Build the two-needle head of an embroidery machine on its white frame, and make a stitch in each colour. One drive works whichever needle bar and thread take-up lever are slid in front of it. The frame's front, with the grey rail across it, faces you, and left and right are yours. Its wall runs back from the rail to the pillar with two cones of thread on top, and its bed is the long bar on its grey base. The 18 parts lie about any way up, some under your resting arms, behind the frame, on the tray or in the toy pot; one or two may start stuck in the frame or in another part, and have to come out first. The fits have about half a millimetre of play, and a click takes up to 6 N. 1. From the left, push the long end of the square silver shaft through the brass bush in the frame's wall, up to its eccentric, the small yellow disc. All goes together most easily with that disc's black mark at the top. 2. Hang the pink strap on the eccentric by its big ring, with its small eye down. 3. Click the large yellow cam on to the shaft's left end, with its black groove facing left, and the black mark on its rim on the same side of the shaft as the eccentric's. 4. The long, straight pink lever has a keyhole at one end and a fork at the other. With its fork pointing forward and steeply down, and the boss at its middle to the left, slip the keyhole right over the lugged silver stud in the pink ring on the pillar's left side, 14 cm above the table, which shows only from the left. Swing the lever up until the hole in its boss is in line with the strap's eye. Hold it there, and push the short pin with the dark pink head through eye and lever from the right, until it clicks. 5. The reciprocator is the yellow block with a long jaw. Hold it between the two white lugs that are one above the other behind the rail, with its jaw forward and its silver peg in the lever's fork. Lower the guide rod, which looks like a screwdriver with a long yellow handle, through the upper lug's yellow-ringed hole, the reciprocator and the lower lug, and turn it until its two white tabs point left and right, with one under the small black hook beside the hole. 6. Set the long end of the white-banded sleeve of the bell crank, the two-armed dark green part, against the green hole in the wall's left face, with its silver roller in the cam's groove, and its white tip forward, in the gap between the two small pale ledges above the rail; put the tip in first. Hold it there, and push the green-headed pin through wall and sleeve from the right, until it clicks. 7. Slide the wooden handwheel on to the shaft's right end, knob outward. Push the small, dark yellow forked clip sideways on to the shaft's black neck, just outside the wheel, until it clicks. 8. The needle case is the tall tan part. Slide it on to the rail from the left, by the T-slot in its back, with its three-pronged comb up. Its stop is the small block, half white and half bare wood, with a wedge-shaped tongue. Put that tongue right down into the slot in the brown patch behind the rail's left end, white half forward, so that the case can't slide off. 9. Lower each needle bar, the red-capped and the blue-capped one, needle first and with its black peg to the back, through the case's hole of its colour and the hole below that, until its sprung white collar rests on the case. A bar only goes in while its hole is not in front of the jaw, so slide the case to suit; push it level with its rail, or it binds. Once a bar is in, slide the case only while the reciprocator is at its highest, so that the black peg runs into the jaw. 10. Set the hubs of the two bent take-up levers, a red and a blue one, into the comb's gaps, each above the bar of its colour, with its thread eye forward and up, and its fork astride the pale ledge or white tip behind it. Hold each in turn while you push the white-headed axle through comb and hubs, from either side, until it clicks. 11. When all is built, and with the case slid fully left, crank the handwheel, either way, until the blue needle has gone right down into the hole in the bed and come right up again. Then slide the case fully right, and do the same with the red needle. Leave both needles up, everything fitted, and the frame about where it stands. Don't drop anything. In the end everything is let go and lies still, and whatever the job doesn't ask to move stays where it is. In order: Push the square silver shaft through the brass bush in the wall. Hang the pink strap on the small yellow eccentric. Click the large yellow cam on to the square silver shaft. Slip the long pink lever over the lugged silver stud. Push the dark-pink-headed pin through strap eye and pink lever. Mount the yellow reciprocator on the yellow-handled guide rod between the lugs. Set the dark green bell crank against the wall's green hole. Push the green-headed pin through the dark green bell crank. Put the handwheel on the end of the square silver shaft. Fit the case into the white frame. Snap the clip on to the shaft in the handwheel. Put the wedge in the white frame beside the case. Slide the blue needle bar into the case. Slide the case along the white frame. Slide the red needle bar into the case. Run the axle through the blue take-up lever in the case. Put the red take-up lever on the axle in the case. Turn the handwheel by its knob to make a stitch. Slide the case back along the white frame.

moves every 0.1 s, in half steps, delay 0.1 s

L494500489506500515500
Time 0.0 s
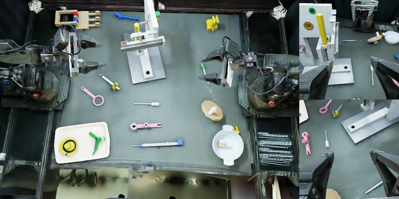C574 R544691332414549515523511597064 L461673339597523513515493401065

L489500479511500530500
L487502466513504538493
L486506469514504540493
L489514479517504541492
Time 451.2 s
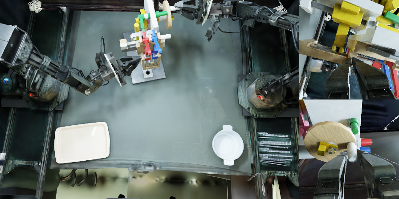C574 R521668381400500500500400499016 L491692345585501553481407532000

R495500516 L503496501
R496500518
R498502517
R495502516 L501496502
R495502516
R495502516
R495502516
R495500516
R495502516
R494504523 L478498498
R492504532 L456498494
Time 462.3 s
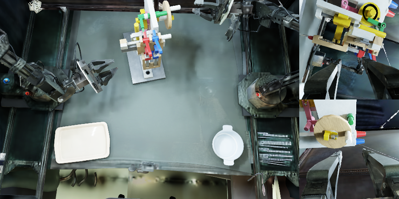C574 R538667381400500499500400499036 L467691338585501553481407532036

R502504504
hold
hold
hold
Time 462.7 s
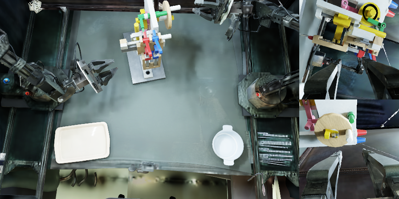C574 R538668382400500500500400499036 L467691338585501553481407532036

hold
hold
hold
hold
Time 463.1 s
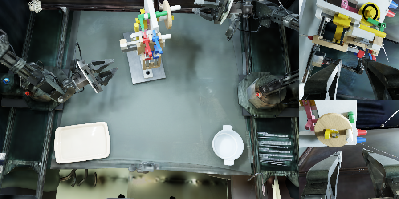C574 R538668382400500500500400499036 L467691338584501553481407532036

hold
hold
hold
hold
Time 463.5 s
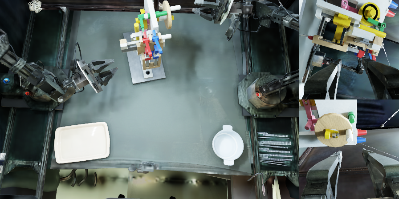C574 R538668382400500500500400499036 L467691338584501553481407532036

hold
hold
hold
hold
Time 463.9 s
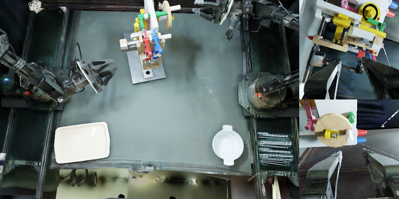C574 R538668382400500500500400499036 L467691338584501553481407532036

done
